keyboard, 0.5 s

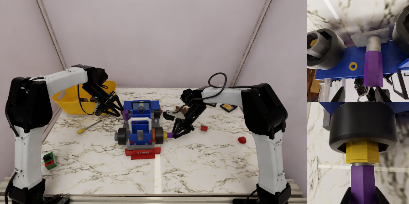R 107 585 450, -60 72 -35, -6 39 92, 26. L -161 509 523, 66 73 -18, 21 5 98, 41. Camera 647, 1 65 76, 100 -1 0

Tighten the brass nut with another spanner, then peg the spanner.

R> x26 L> a21 r5 s29 i14 e14 l4
